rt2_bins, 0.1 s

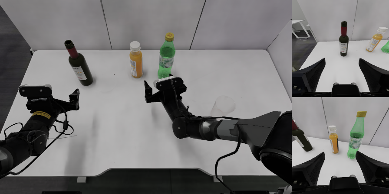R 399 -7 145, 91 33 -27, 33 -94 -3, 90. L 332 321 171, 90 4 -44, 2 -100 -4, 99. Camera 22 36 683, 50 0 -87, 1 -100 0

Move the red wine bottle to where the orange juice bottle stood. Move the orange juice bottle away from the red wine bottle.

0 135 136 126 128 125 126 24 137 127 125 126 125 127 0
